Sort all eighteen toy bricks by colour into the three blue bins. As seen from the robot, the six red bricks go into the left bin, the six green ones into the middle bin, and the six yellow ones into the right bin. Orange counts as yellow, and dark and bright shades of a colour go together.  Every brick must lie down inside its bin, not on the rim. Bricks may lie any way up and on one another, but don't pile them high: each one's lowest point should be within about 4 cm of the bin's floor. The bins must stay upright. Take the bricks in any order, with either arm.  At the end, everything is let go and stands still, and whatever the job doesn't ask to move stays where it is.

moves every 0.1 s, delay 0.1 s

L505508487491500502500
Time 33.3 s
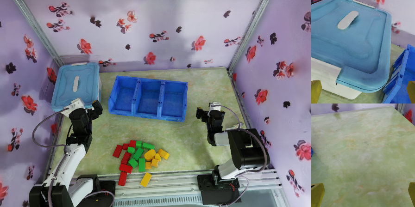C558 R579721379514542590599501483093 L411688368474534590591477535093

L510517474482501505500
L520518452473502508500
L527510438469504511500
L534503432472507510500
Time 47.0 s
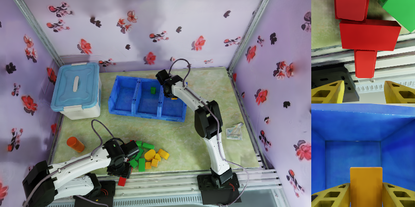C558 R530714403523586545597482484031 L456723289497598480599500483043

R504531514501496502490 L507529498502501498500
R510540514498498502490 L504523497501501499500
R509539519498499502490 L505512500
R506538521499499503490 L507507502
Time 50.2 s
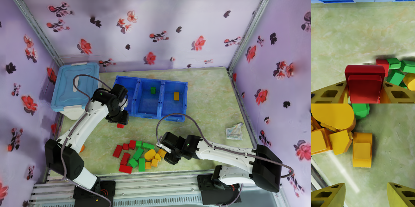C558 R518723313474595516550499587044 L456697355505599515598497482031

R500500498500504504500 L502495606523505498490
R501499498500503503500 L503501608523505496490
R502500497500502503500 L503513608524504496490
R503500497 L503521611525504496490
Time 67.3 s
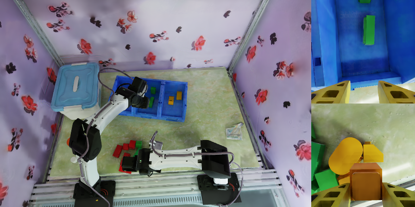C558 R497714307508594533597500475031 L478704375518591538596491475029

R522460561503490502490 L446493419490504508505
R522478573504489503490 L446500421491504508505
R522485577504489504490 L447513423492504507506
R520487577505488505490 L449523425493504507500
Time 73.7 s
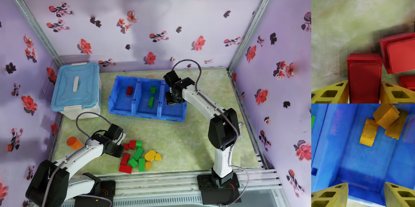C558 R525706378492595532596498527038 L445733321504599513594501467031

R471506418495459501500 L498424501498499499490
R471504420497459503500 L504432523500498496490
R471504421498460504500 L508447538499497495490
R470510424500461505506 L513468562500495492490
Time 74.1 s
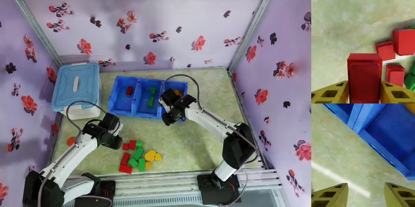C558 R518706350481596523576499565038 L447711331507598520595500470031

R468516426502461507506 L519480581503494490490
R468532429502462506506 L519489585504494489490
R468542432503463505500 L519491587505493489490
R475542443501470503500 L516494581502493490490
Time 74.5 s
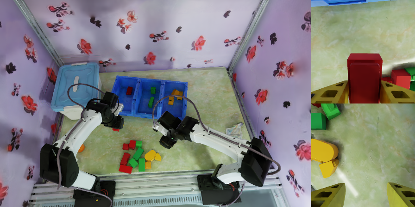C558 R512713324471594515544499590046 L449709357510597520598494479031

R482537453499476501500 L514497575498493491490
R487519476499487502500 L512500573498492492490
R490509490499494503500 L510502570497491492490
R493504498498498503500 L510501558500492493490
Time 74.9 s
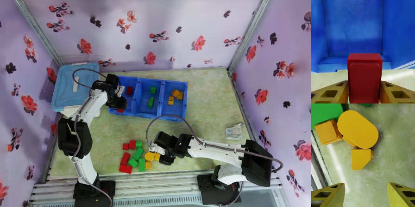C558 R509721313469595511526498597046 L450710385514596524598490485031

R496505497497498502500 L511499548503494493490
R498506496497498501500 L509507524502496494490
R499506496497498500500 L508515511501497495490
R499506496497499500500 L506515503499497495490
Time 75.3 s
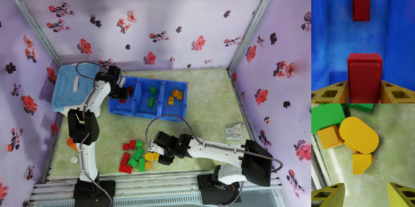C558 R508721313467594510525498597046 L451712396515595527599488488031

R500505497 L505514501498497496490
R500505498 L506506502499498496490
R501504499 L506505503500498496490
R501504499 L505505502499498496490
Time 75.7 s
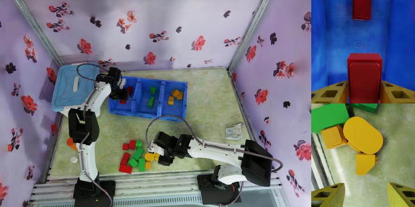C558 R508722312466594508524500597046 L451715396515595527599488489031

R501503500 L505505502499498496490
R501503500 L505504502499498496490
L505503502499498496490
L504504501499498497490
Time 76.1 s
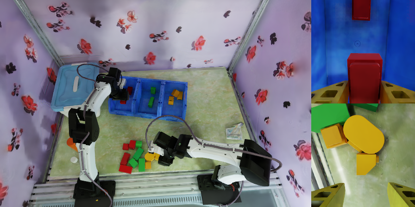C558 R508723312467594508524500597046 L452715396516595527598486489031

L503504501
L502503501
hold
hold
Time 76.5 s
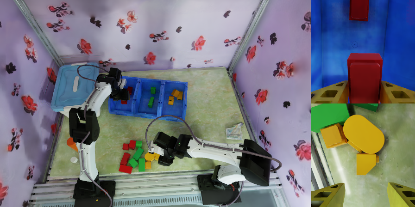C558 R508723312467594508524500597046 L452716396518595526598484491031

hold
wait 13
R493510504501501501500 L499499508502501499490
R485521508501502502500 L499499516504501499490
R489523506 L501510522504500499490
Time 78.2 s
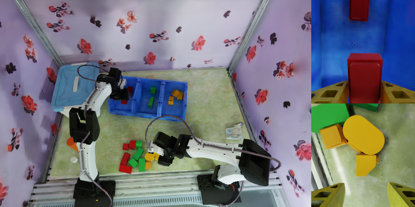C558 R507725313468594507524501597046 L453716398518595527598484491031

R495516504501502501500 L503522524503500499490
R496503504 L506531521
R495498505502502502500 L509534520500501500490
R496498504 L509527517
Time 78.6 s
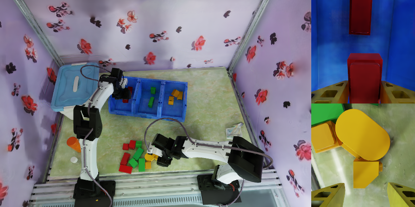C558 R506730313468595507524501597046 L453725403518595527598484491031

R497498503 L509520516
R498498503 L506512511
R498498503 L505506509502501500490
R491506506502501503500 L503504504501500500514
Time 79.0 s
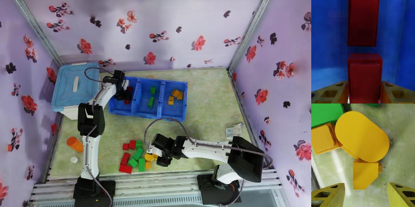C558 R506730313468594507525501597046 L454731406518595527598484491031

R484514508503501504500 L500504499499500500507
R489518505501500502500 L500504497499500500506
R497517500500500499500 L500504497
R501508499500500499460 L499487489497501501500
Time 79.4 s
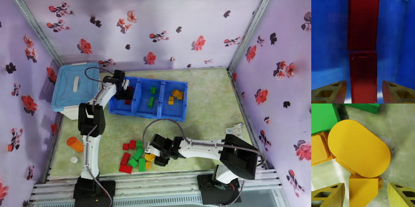C558 R503735314467594508525501597046 L454731407518594528598484491038

R501502500501500500460 L498469480495501501500
R501501500501500500469 L493448472495502501500
R502501499500500499469 L489428468497502501500
R508483496499500496469 L493417460500514501500
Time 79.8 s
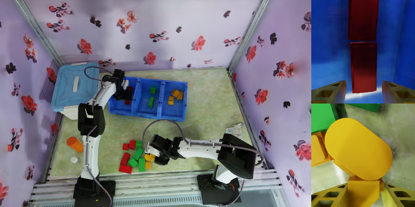C558 R503735314467594508525501597032 L453726402517596521599485492038

R514465492497499493490 L500412454503527501500
R518443498497504493490 L507431440504543501500
R520426506499509494490 L513453428504555501500
R527436526499522490490 L514475419505560502500
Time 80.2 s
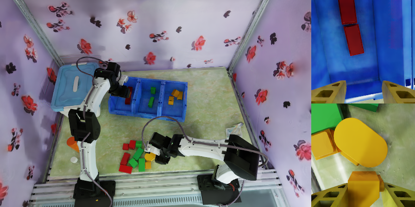C558 R503723314469595507527502596032 L454704391522595522592487462038

R537454542498534484490 L515486417506562501500
R545476561498545482490 L516492419509562499506
R547491570499549481490 L515494421512562496506
R548497575501551483490 L514504425515561494509
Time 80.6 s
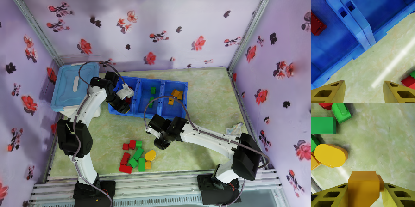C558 R509710334483597517562497578032 L457704366530595508557489419044

R545496577505552485490 L516512429517560491506
R542493581510552489490 L515525431516559491509
R540493583514552491490 L513534433515558491506
R541495583517552492490 L507534443509544493500
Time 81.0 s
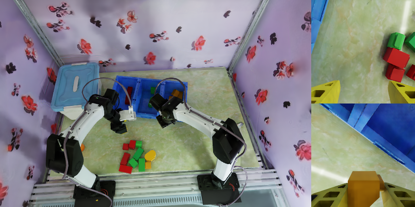C558 R518711362503596528593487536032 L460713344536593498505496400055

R542497583519552493490 L502531453503530495500
R537505565515544494490 L502516472503517496500
R532512548510536495490 L503505484503510496500
R523508523505522496490 L505496490503507495500
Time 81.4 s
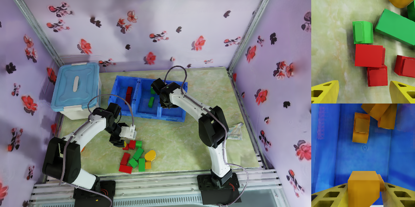C558 R525714386520591537598483488032 L460723334536593491483497402055

R516501509502513496490 L504494491502505496500
R512494500501506496490 L503495489501504496500
R510492500501504496490 L503495488500504497500
R510494499500503495490 L502496489499503497500
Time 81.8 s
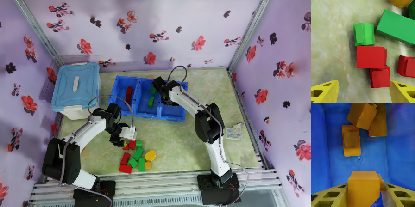C558 R526716389523590537596484479032 L461722334538592493480501402055

R510494499500502495490 L502498492
R509495499500501496490 L500501493
R507498498499501497490 L499501494
R505499499 L498500496
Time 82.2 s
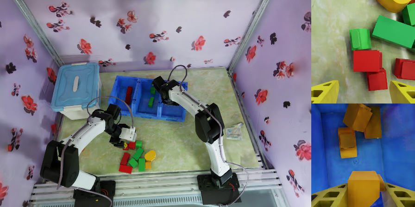C558 R528715389526589537596482477032 L462721333540591492478501402055

R503499500 L498500497
L498500497
L499500498
R499502500
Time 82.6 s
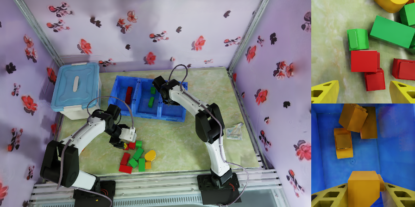C558 R529714389527589537595480477032 L462721332540591491478500402055

R499502500
R499502500
R499502500
R499502500
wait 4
R493502510499493506490 L507511504502499500500
R487502519498486512490 L514522507503498499500
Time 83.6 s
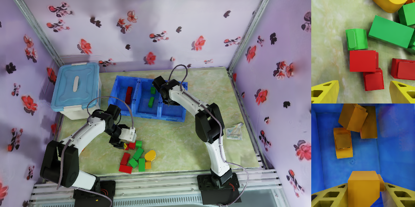C558 R529715389527589536595480477032 L462721332540591491478500402055

R489503527499484515490 L513524503502499500500
R491501532501484515490 L508520502500499500500
R494511528502489511490 L504514505
R495521523502493507490 L502512506
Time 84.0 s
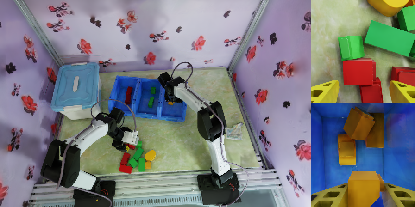C558 R531717396516592536598489486032 L464725330540591490476500403055

R493527519501495505490 L502510506
R494531517500495504490 L502510505
R495524517501496504490 L502510505
R495516518502496504490 L502509505
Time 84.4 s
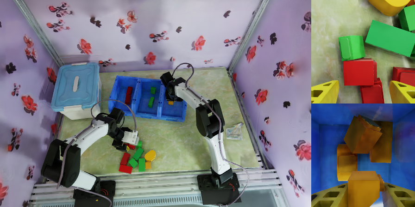C558 R531725401515592535599489487032 L464726330540591491477500403055

R494508514502497504490 L507515506501498500500
R492503511502497504490 L513520507504498499500
R493497505502497503514 L510518503502499500500
R494494501501497501507 L506513501501500501500
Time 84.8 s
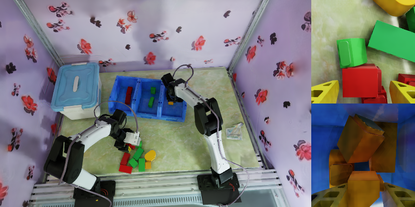C558 R533729402515593534599488487032 L467732330540591490477500403055

R494494501501497501506 L501505504501499501460
R494494501501497501500 L498502503501499501460
R493479492500497501500 L497502503501499501460
R491463482498497501500 L497502502500499501460
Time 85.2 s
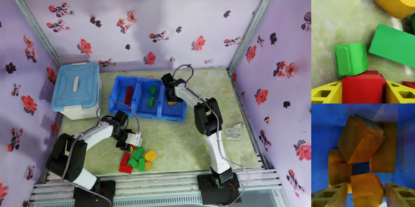C558 R533729402515593534599488487039 L468732330540591491477500403042

R486446468494488500500 L495481496498500502460
R478430456492478500500 L493461489495500504490
R469424446490462501500 L489438493495494506490
R463428440487451503500 L487420502497489507490
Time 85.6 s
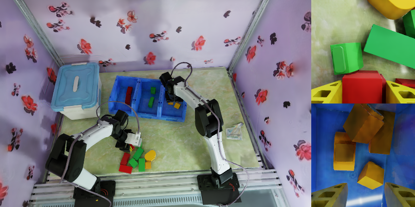C558 R529717393514595529599484503039 L467726329539591487478496402042

R464450433485445503500 L482421524498474511490
R465472428483442503500 L477430540496462516490
R467486423483441503500 L474445562497451515490
R468492421484440504500 L475457578499446513490
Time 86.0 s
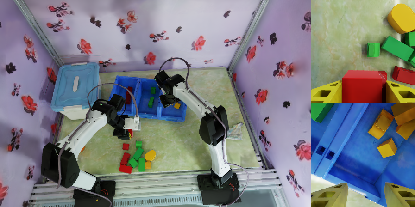C558 R520706376502598520583487554039 L466701344535594502506500400042

R467491422486440507505 L477474591503443508490
R467488423488440510505 L480481601508443503490
R463488428492441514507 L480489601510442500490
R460489431495441518500 L480492603513442497490
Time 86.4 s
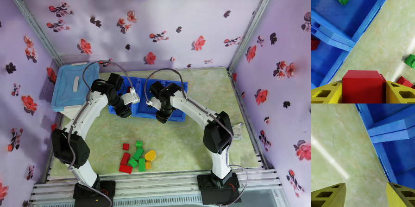C558 R511706355492600505540498591045 L462696372524595520556503417042

R457499433498441521507 L481498606516443493490
R453507436501441524505 L480503609518443490490
R454523438502441525506 L483514599517447487490
R454534439502441525500 L485522589515451485490
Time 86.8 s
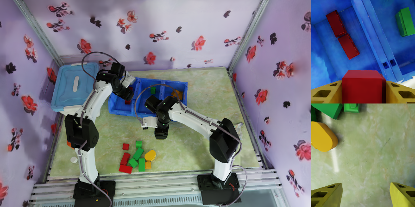C558 R503712335482598492485505599053 L458702399515591538590503457042

R468532446500452519500 L487517561511466490490
R480523452500462515500 L490505543509478494490
R486508470500476512500 L491490529510488497490
R490498482499486510500 L492482524510492499490
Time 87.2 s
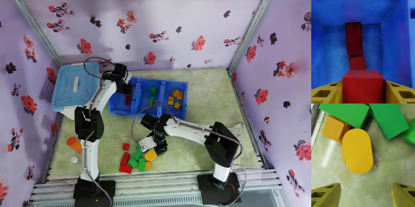C558 R499725320480597483447504585055 L457712409512590541598496481042

R490490490499492510500 L491482522510494500490
R491490490498495509500 L490483520509495501490
R493490489497496508500 L490484520509496502490
R494490489497497508500 L490484519509496502490
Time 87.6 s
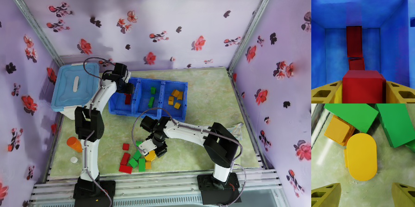C558 R497725321478596483443501582055 L457711410512589543598495483042

R495491489497497507500 L491486517508497502490
R496493492497498505500 L494493511505498501490
R497496495498499503500 L497497506
R499500497 L500500502
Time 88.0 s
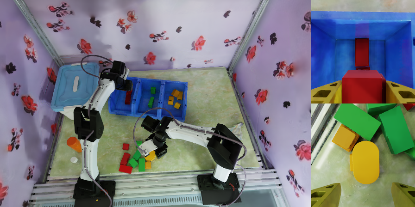C558 R496723318473594480441500581055 L454708414509586550599497486042

R500501498
L501502499
L501502499
L501502499
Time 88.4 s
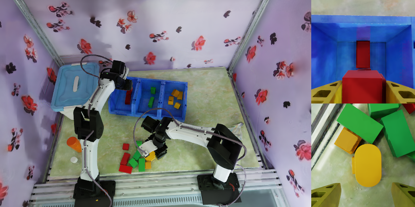C558 R496723318473594479441501581055 L454707414509586550599498486042

L501502499
L501502499
L501502499
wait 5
R493512500 L502506505501501501490
R486523500501500501500 L503512511502503502490
R490525498 L504522516502502502490
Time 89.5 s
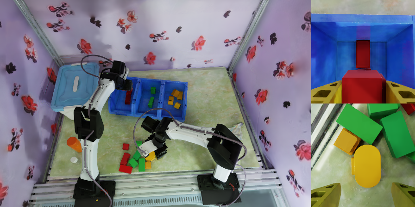C558 R495723317471594480440499580055 L454709415509586550599498486042

R497525497499501498500 L505529520
R501520499498502496500 L504530521501501501490
R500515501499502496500 L503529522
R500513501499501497500 L502522519
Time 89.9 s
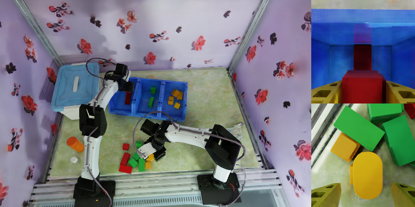C558 R494726316470593480440498580055 L455721420509587548599498485042

R500513501499501497500 L501517516502501501490
R501513501499501496500 L500509512
R502513501498501496500 L499503510
R496519500499501497500 L498499505502501501514
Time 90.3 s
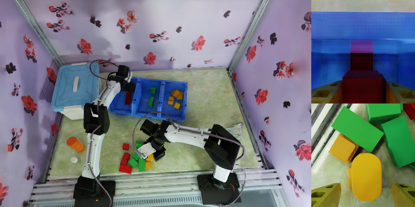C558 R494728316471594480441499580055 L456726424509587549599498485042

R489523499501501500500 L499496504502501501507
R491519498501500500500 L499497503501501501505
R497515497501500499500 L499497503
R501507501501500499460 L498500502
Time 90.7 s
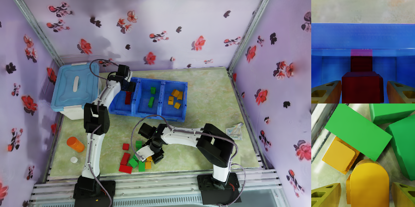C558 R492734314473594479440501580055 L457724425509586550599498485048

R502504504501501499460 L498502499
R502503504501501499460 L493495485496501502500
R503503503501501499460 L489487471493501503500
R507482499500500497460 L489468458493501503500
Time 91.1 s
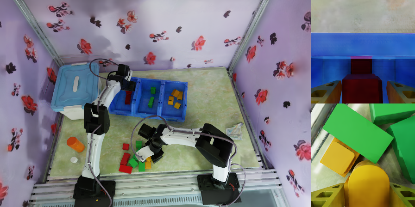C558 R492734314472594479440501580043 L456726424509587549599498485048

R512461495498500495490 L489443450495501502500
R518437499498506492490 L496416447500503501500
R520416504498512491490 L502405445503506500500
R527410518499527488490 L508419433504508500500
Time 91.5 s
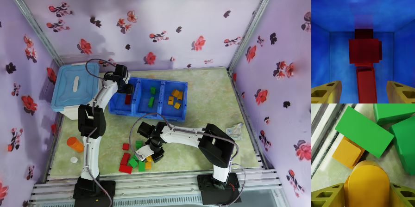C558 R493723314476595478443505582043 L454710411508589545599499485048

R536417526498539484490 L513439421503510500500
R543441538497550480490 L517463412502511501500
R545460544496555478490 L518473414504511500500
R542477548497557481490 L515481416505510500500
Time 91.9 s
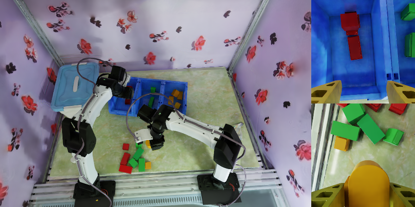C558 R498700327477597488482508598043 L459698386512589544597499474048

R539490551498558483490 L512484418506509499500
R540498551499558484490 L511494421507507499500
R539497551501558486490 L510503423508506498500
R538495551503559488490 L511517425507504497500
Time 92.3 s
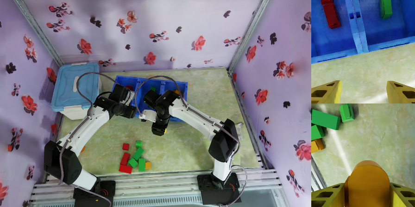C558 R506699343486599497539508592043 L465698358517588544592501462048

R538494551504559489490 L512527427507503495500
R538495552505559491490 L511537427505502495500
R538496553506560492490 L510543427503501496500
R534501560510560496490 L509540436501502497500
